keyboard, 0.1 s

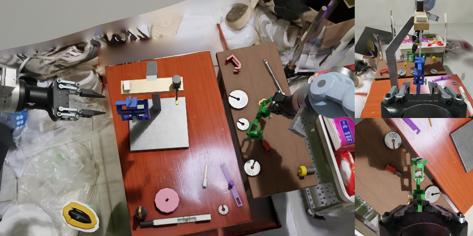R 250 1227 406, -26 94 21, -83 -33 44, 9. L -176 1044 358, 87 50 6, 8 0 -100, 38. Camera 1352, 0 95 30, 100 0 0

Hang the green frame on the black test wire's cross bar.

R> a9 r3 s2 k1 e3 j3 x9
